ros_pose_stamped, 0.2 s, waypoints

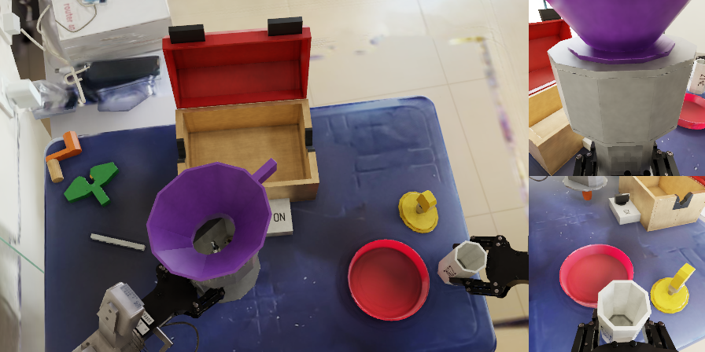R 320 -317 65, 29 80 -53, 94 -34 0, 46. L 358 62 130, 57 -81 -16, -82 -58 1, 54. Camera 153 12 988, 36 -5 -93, -14 -99 0
right_pose: {position: {x: 0.3203, y: -0.3175, z: 0.0648}, orientation: {x: -0.716, y: -0.504, z: -0.396, w: 0.277}}
right_gripper: {position: 0.0459}
left_pose: {position: {x: 0.3576, y: 0.0623, z: 0.1295}, orientation: {x: 0.676, y: -0.348, z: 0.575, w: 0.301}}
left_gripper: {position: 0.0540}

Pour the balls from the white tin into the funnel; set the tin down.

right_pose: {position: {x: 0.3205, y: -0.3177, z: 0.0558}, orientation: {x: -0.716, y: -0.503, z: -0.396, w: 0.277}}
right_gripper: {position: 0.0302}
left_pose: {position: {x: 0.3579, y: 0.0625, z: 0.1297}, orientation: {x: 0.676, y: -0.348, z: 0.576, w: 0.301}}
left_gripper: {position: 0.0383}
